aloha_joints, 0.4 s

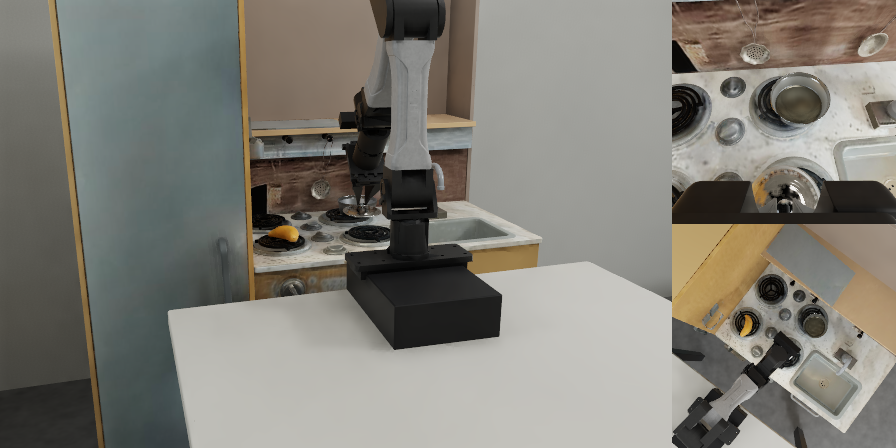R joints -6 92 38 9 -2 -2, 363 -34 86, 71 -4 -70, -6 -100 0, 13. Camera -961 382 426, 93 -25 -27, -26 -97 0
[-0.104, 1.609, 0.665, 0.164, -0.031, -0.034, 0.18]

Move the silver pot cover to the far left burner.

[-0.103, 1.603, 0.678, 0.154, -0.035, -0.029, 0.00]
